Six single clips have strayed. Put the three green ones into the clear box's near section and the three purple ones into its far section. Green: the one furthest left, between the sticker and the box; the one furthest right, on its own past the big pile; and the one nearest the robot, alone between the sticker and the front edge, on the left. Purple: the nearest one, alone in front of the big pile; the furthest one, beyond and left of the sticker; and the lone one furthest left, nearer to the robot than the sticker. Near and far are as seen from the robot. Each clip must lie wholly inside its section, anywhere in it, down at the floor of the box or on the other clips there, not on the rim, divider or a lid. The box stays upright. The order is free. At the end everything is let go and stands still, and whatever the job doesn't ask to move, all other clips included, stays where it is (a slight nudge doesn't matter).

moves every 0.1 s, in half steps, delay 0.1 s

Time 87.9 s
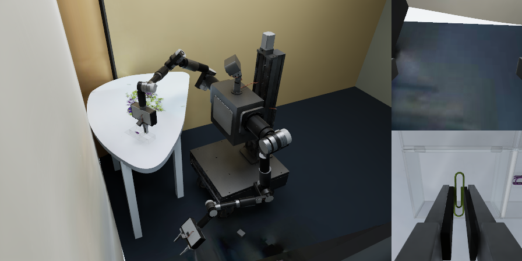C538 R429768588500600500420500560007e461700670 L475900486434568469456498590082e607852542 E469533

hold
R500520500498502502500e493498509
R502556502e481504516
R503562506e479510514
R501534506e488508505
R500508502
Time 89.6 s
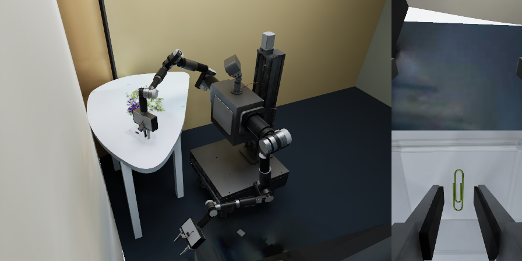C538 R429776589500600500421500561020e458701673 L475900486434568469456498590082e607852542 E469533

R500436496
R502486496e498508496
Re492510499
hold
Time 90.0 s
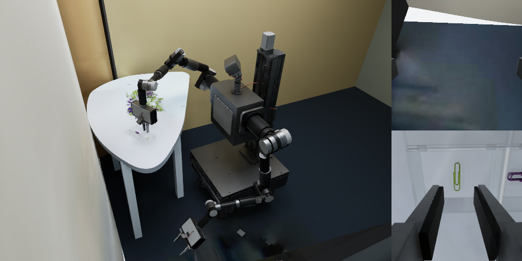C538 R429765588499600499421500561020e461699671 L475900486434568469456498590082e607852542 E469533

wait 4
B496501500
B491501501
B487501500
B483501500
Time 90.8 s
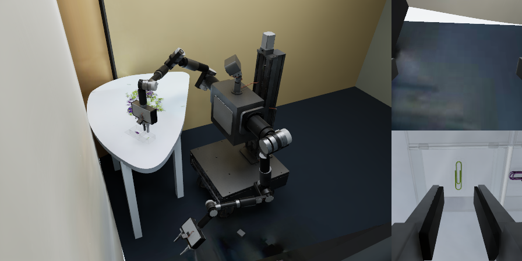C538 R430765588499600499421500561020e461700672 L475900487434568469456498590082e608852543 E469533

B482500500
B482500500
B482500500
B482500500
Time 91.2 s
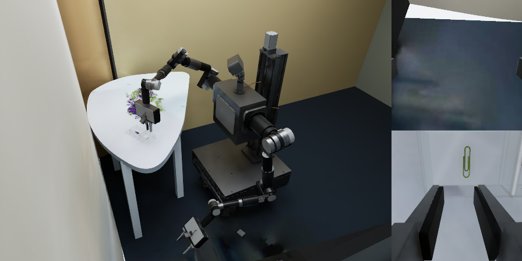C538 R434765590499600499421500561020e465700673 L479900488434568469456498590082e612852544 E469533

B482499500
B482499500
B482499500
B482499500
